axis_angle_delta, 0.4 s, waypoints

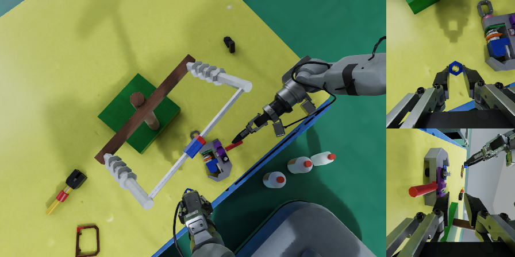R 475 -93 80, 8 96 -26, 2 26 97, 25. L 451 119 73, 47 -17 -87, -34 -94 0, 21. Camera 463 91 957, 14 -13 -98, -67 -74 0

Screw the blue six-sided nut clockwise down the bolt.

right gripper: 2.6
left position: -0.1 -10.4 2.5; rotation: -0.07 -0.12 -0.99 4.4; gripper: 0.0
